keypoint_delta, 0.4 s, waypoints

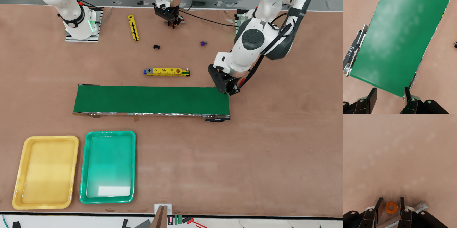R 15 1023 921, 0 100 0, -85 0 52, 32. L 259 874 422, 0 100 0, -40 0 92, 49. Camera 1036, 1 95 32, 100 -1 0

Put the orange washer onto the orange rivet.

R502499499500501501500501501 L500501501499499503503499495
